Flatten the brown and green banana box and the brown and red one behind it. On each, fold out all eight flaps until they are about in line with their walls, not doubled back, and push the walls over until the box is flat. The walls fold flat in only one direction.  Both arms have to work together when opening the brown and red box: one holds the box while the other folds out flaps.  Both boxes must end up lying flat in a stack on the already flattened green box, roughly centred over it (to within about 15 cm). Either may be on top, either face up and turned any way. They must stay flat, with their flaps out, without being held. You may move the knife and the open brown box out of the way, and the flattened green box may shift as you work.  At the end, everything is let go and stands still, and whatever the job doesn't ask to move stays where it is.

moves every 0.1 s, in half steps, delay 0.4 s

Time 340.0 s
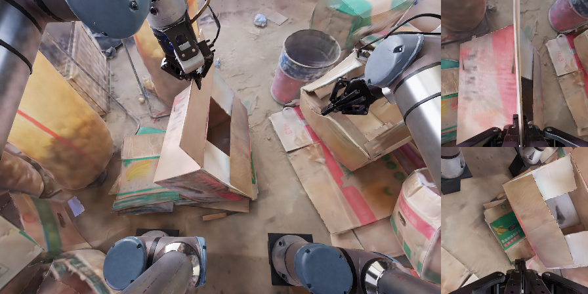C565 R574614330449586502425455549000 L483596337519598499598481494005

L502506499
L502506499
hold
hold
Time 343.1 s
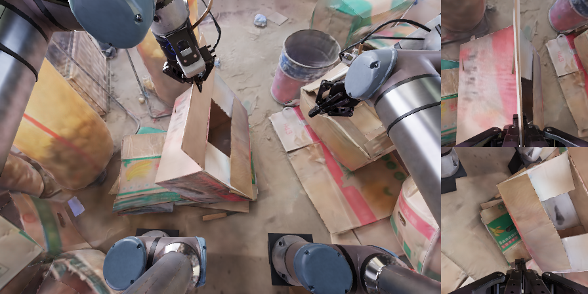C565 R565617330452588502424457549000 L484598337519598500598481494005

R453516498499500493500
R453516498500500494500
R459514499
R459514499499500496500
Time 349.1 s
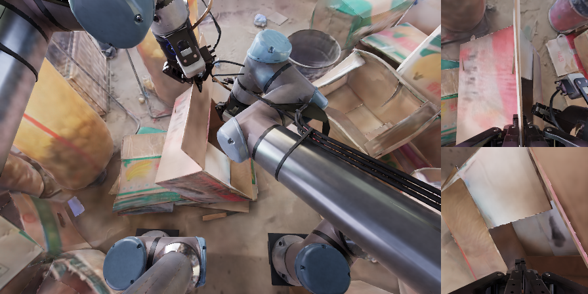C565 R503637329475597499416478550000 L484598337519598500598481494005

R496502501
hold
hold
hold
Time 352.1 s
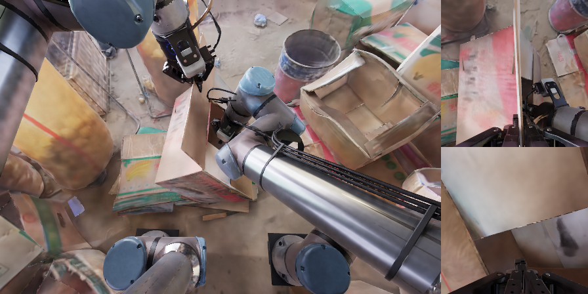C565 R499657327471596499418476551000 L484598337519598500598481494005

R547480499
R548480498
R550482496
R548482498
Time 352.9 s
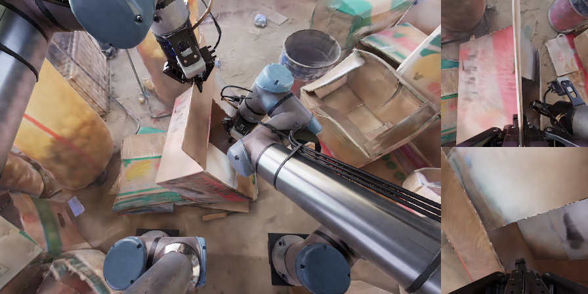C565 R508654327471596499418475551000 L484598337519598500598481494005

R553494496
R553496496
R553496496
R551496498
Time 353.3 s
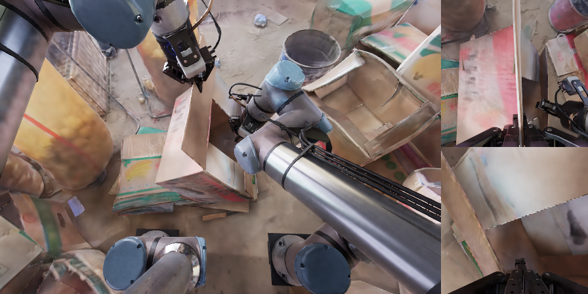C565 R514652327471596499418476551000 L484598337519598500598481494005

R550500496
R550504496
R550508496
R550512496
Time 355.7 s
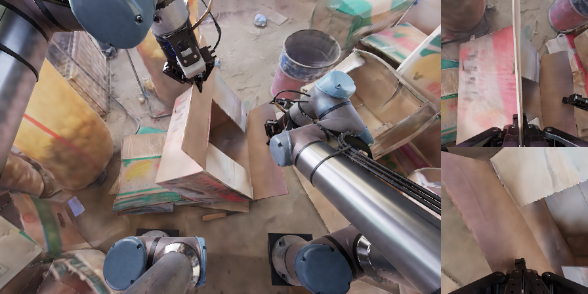C565 R544657327471596502418474551000 L484598337519598500598481494005

R458494513517504504500
R455498513518504503500
R452500512518504503500
R452500512518504503500
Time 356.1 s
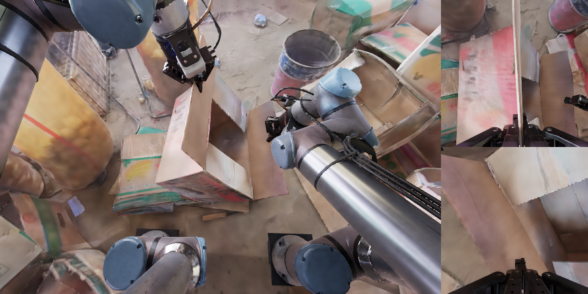C565 R542654328470595507419470551000 L484598337519598500598481494005

R461500510515504502500
R461500510515504502500
R461500510515504502500
R458500510515504502500
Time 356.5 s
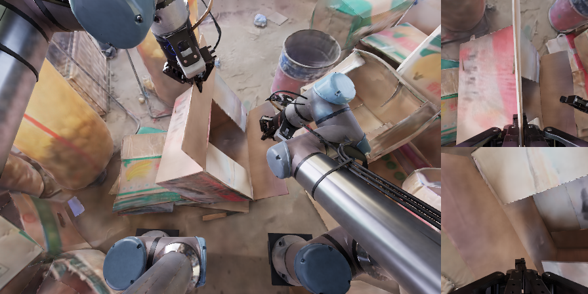C565 R536653330469594515420466550000 L484598337519598500598481494005

R455500513515504502500
R454500511517504504500
R452500512517504504500
R452500512517504504500
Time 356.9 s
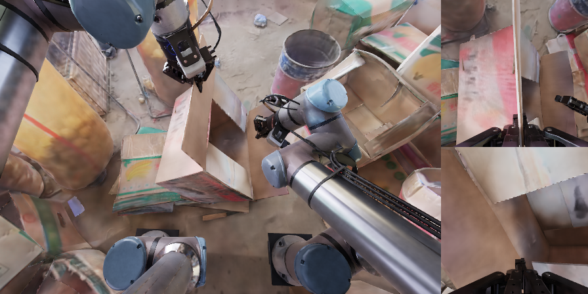C565 R531653331468593521421462549000 L484598337519598500598481494005

R461500510515504502500
R461500510515504502500
R461502510515504502500
R457502511515504502500
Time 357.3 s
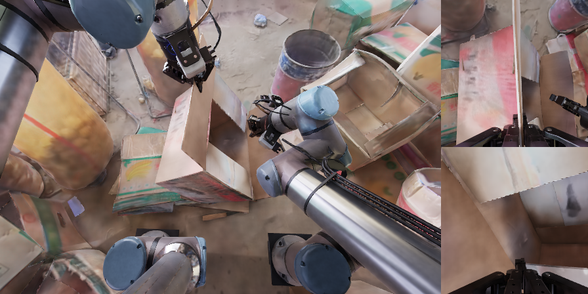C565 R526653333468590528423458547000 L484598337519598500598481494005

R455502513515504502500
R455502513515504502500
R455500513515504502500
R455500513515504502500
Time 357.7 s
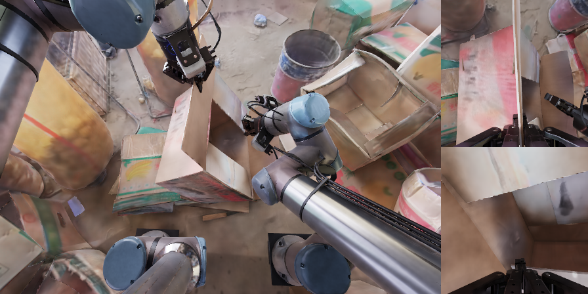C565 R521653335467588534424454545000 L484598337519598500598481494005

R461500510515504502500
R463502509514502504500
R467502508513502502500
R470502508513502502500
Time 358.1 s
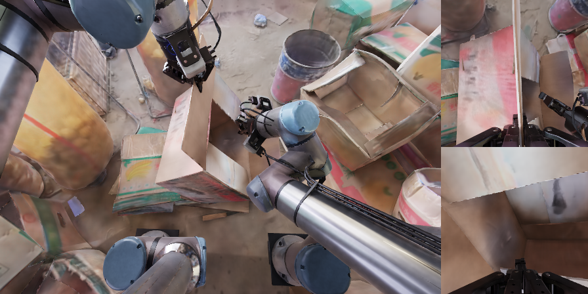C565 R515653336467585541425450544000 L484598337519598500598481494005

R471502507511502501500
R474502507510502502500
R476502505508502501500
R478502506507502502500
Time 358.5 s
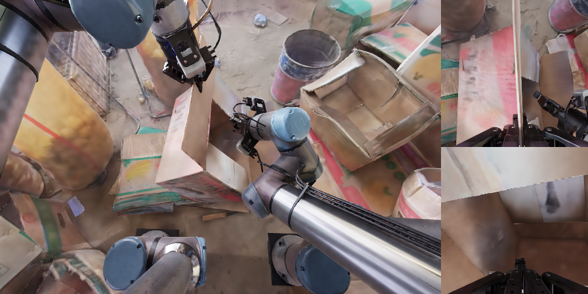C565 R511652338466582546426447541000 L484598337519598500598481494005

R481502506507502502500
R483502505507502502500
R484502503506502500500
R487502503
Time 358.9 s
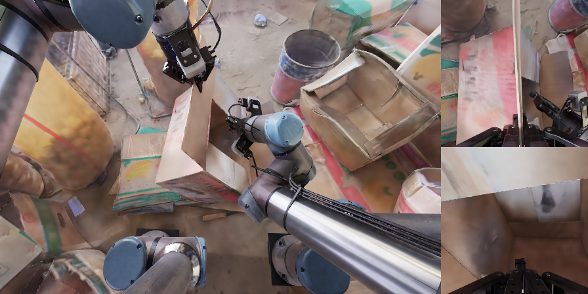C565 R507652339466580550427445540000 L484598337519598500598481494005

R489502502506502500500
R490502501
R491500502
R493502501
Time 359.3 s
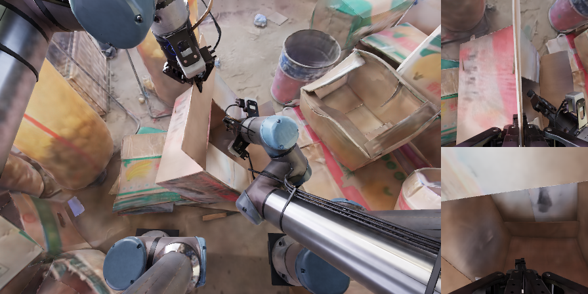C565 R505652339466579552427443539000 L484598337519598500598481494005

R493502501503500500500
R493502501
R493500501504500502500
R493502501
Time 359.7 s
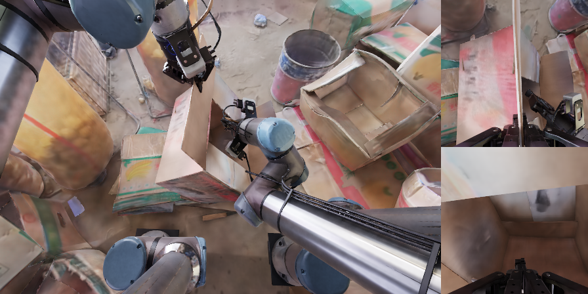C565 R504652340466578554428442538000 L484598337519598500598481494005

R493502501
R493502501503502500500
R494502502
R496502501503502500500
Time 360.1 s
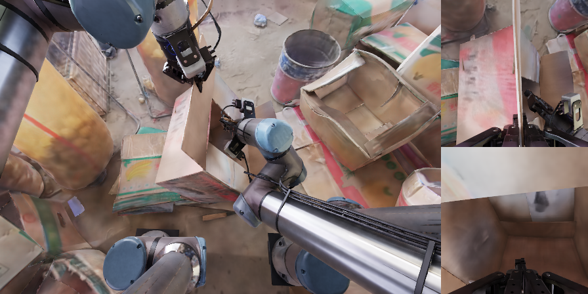C565 R503652340466577554428442537000 L484598337519598500598481494005

R496502501
R496502501
hold
hold
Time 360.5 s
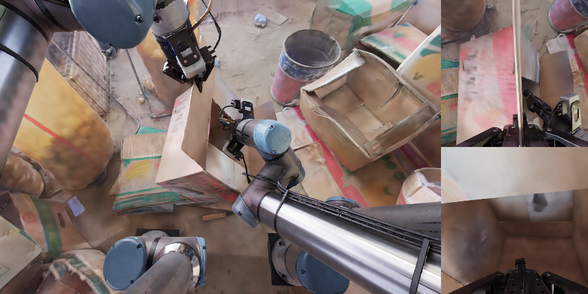C565 R502652340466576556428441537000 L484598337519598500598481494005

hold
hold
hold
R503506500501498502500
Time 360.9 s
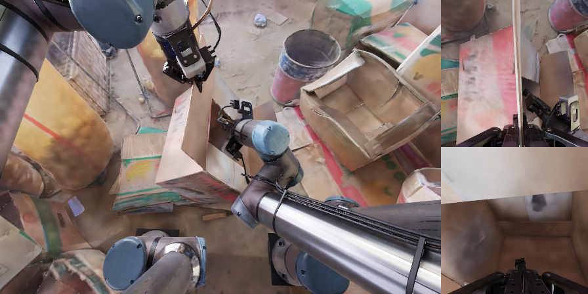C565 R501652341466576556429441537000 L484598337519598500598481494005

R505512503501496504500
R499518511
R494522521
R487524527
R482524531
R478522535
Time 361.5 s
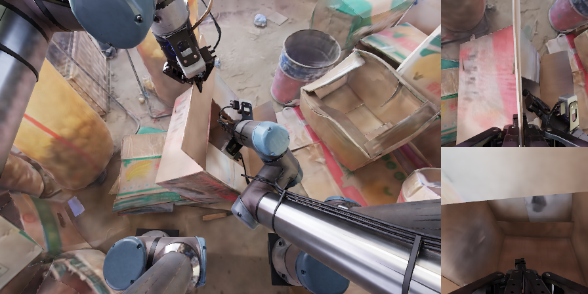C565 R501653341465575556429440536000 L484598337519598500598481494005

R479520531
R478520533
R478522533
R476522534
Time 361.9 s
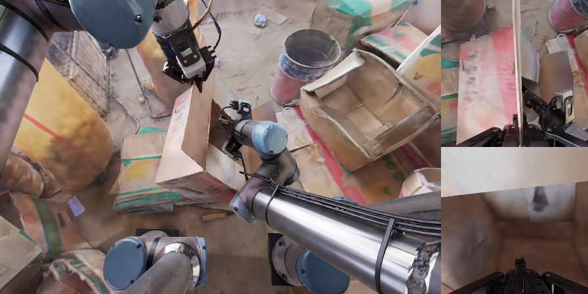C565 R500657344464575556429439536000 L484598337519598500598481494005

R476524534
R475524535
R479520531
R492510533
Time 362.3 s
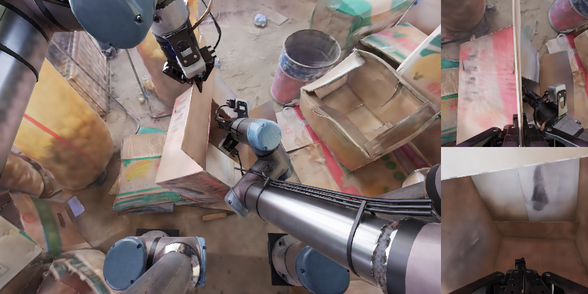C565 R497659347464575556429439536000 L484598337519598500598481494005

R505502533
R516494536
R518490532
R524484524
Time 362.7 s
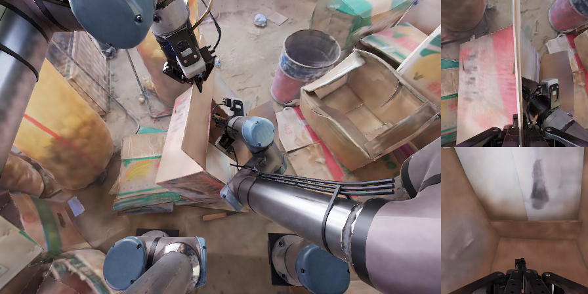C565 R494662351464575556429439536000 L484598337519598500598481494005

R529480515
R533474508
R537468505
R540466503
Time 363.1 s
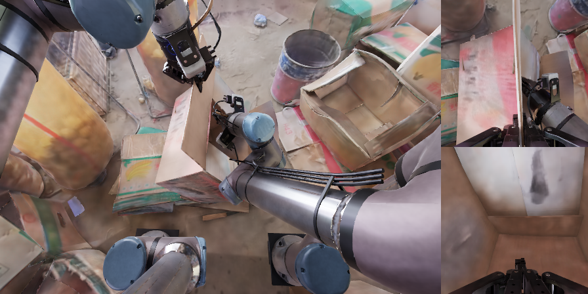C565 R496662355464575556429439535000 L484598337519598500598481494005

R541466501
R543468500
R537472500
R538472504
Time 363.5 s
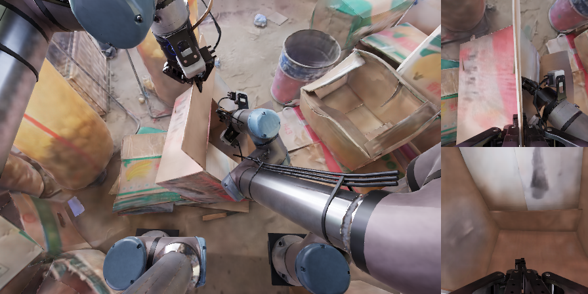C565 R500659356464575556429439535000 L484598337519598500598481494005

R538474507
R539472511
R540472513
R540470515
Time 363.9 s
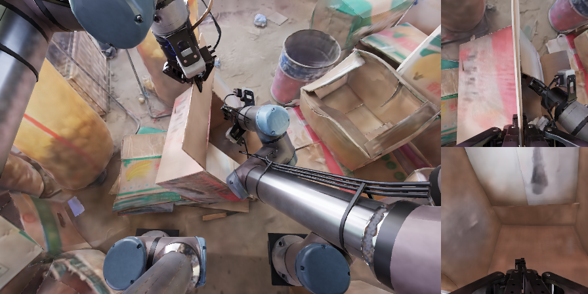C565 R504656356464575556429439535000 L484598337519598500598481494005

R540468515
R541468517
R534472515
R536474519
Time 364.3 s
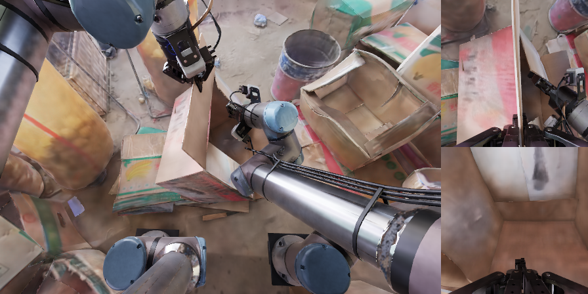C565 R509653357464575556429439536000 L484598337519598500598481494005

R534476524
R534476526
R535476531
R535476531
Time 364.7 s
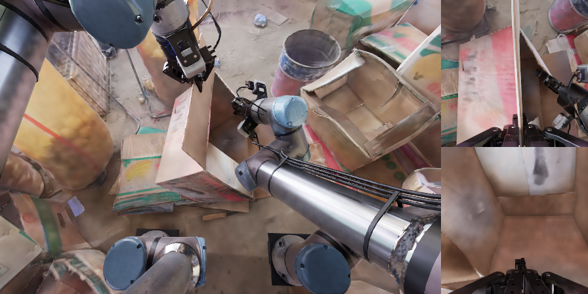C565 R513650358464575556429439536000 L484598337519598500598481494005

R536476532
R536476532
R532480528
R529482530
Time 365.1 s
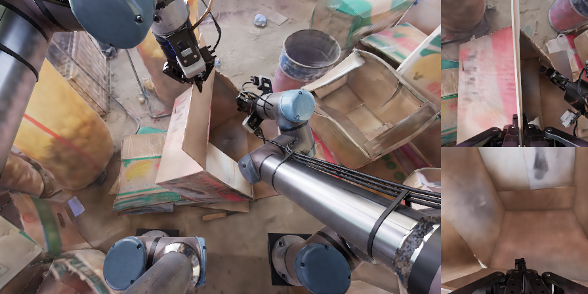C565 R517647361464575556429439536000 L484598337519598500598481494005

R529484533
R527486537
R527488540
R528488542
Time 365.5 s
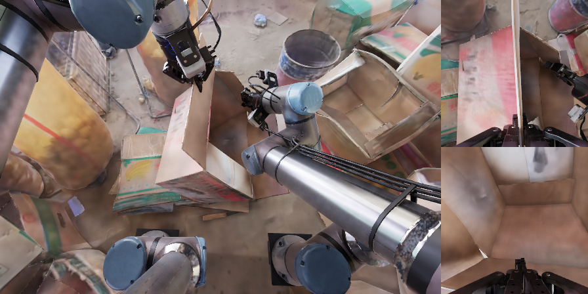C565 R521645365464575556429439535000 L484598337519598500598481494005

R527488543
R528488544
R526488539
R524490540
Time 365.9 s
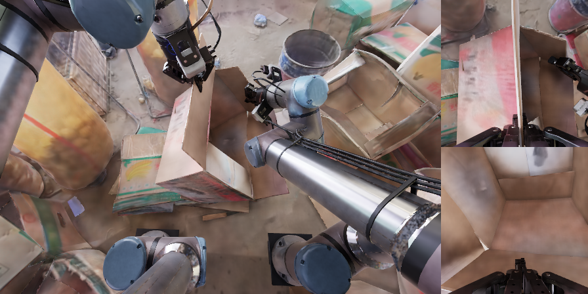C565 R525644369464575556429439535000 L484598337519598500598481494005

R523492541
R520494544
R520494547
R520494547
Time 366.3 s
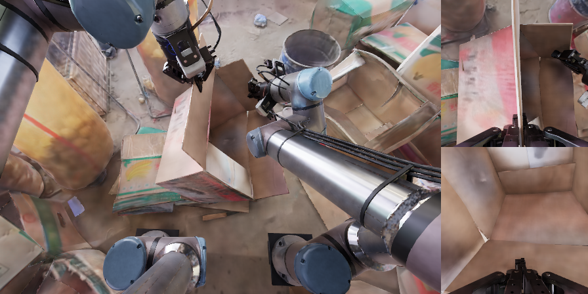C565 R528643374464575556429439535000 L484598337519598500598481494005

R521494548
R521496548
R518496542
R522490526503498500500
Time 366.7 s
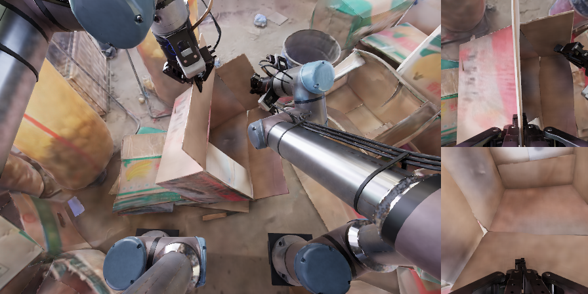C565 R530642379464575556429439536000 L484598337519598500598481494005

R526486509503494500500
R530480495504492499500
R535478485504490499500
R529478485506492500500
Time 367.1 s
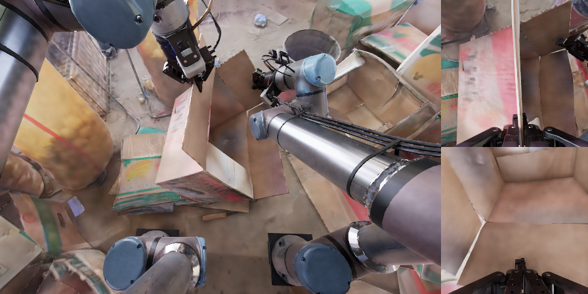C565 R532642384464575556429439535000 L484598337519598500598481494005

R517492480507484499500
R503506476511476498500
R493514474514470498500
R485516468512464495500
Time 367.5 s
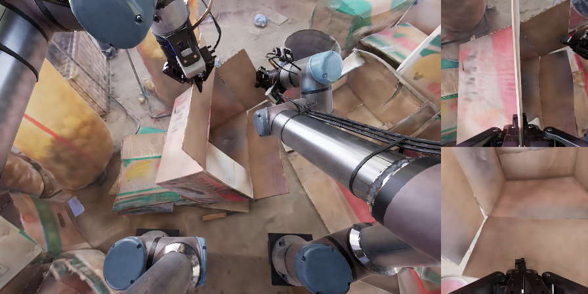C565 R535640383462574556428439532000 L484598337519598500598481494005

R480518465508460493500
R478514463503462492500
R477510462496458490500
R476508460492454485500
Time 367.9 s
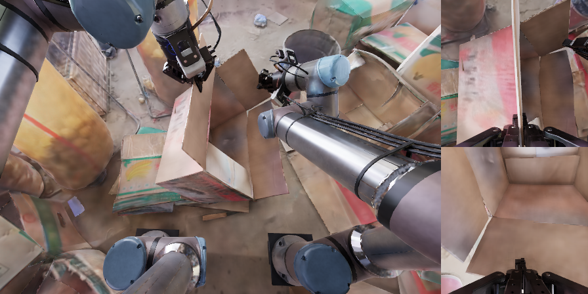C565 R535641380457572555425438522000 L484598337519598500598481494005

R479502467491462487500
R479496467491460487500
R478496466490460485500
R479494467491464487500
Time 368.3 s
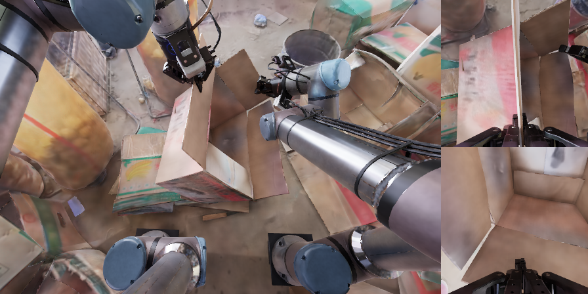C565 R533643376451573548420441508000 L484598337519598500598481494005

R478494466490462485500
R476494463490462485500
R476494463490462485500
R474492461488460486500
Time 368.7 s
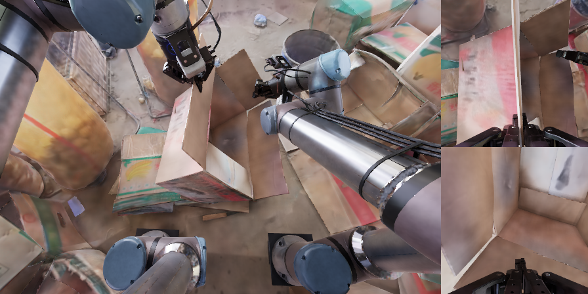C565 R530644372449578536416447497000 L484598337519598500598481494005

R473492460488460486500
R473492460488460486500
R473492460490460485500
R473494457490460485500
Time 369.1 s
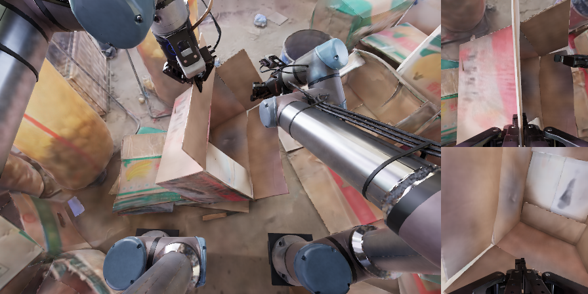C565 R527644367450583524414452486000 L484598337519598500598481494005

R476494460490460485500
R476496460488460484500
R476496460488458484500
R477498462490460485500
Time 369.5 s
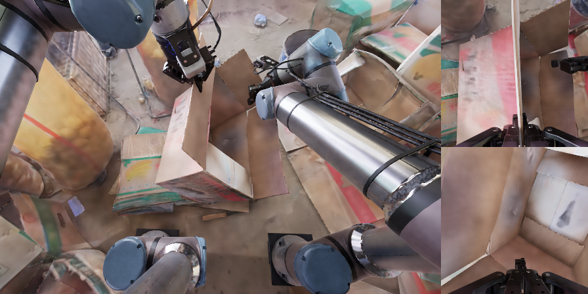C565 R524643362452587512414456474000 L484598337519598500598481494005

R476502460488462486500
R477504459487462488500
R477506459486464491500
R477508459483470499500
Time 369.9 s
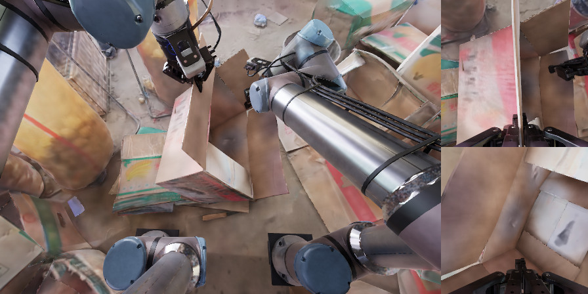C565 R521643357457590500417460462000 L484598337519598500598481494005

R477510459481478506500
R476510457478484514500
R476510460478488517500
R477512462477490520500
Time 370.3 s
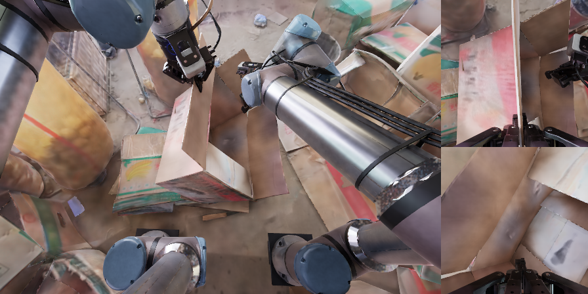C565 R519644352462592489422461451000 L484598337519598500598481494005

R480512462476492521500
R480514462476492521500
R481514463477492523500
R481516463477492523500
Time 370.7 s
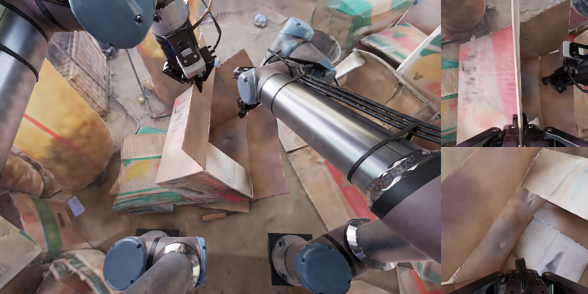C565 R516646347458588478427453450000 L484598337519598500598481494005

R481518463477492523500
R481520460476492521500
R481522460476492521500
R481522460476492521500
